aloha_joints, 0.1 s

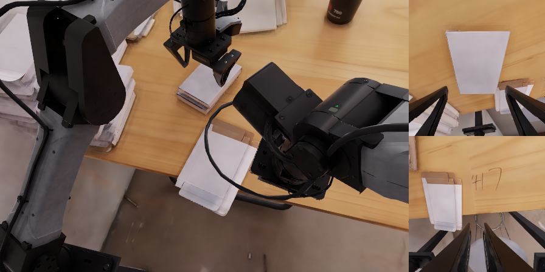R joints 52 96 70 -53 6 63, 221 -49 98, 20 10 -97, -17 -98 -13, 23. L joints -23 145 140 -91 0 2, 429 133 78, -8 3 -100, -41 -91 1, 97. Camera 40 -10 558, 43 19 -88, 23 -97 -10
[-0.395, 2.522, 2.449, -1.580, 0.002, 0.030, 0.99, 0.915, 1.670, 1.224, -0.920, 0.101, 1.093, 0.24]

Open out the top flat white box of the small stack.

[-0.388, 2.322, 2.128, -1.417, 0.065, 0.001, 0.98, 0.934, 1.763, 1.284, -0.905, 0.094, 1.133, 0.15]
